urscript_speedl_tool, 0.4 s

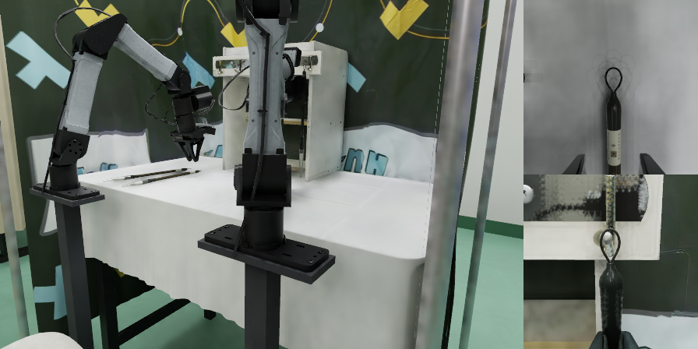R 107 -41 985, 53 -20 82, 84 0 -55, 7. L -221 182 1149, 12 98 16, 82 -1 -57, 25. Camera 237, 0 20 98, 100 -1 0

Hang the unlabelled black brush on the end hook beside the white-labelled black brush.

speedl(in_tool([-0.004, 0.001, 0.010, 0.00, 0.01, 0.00]), a=5) # right
rq_move(255) # right
speedl(in_tool([0.000, 0.000, 0.000, 0.00, 0.00, 0.00]), a=5) # left
rq_move(192) # left
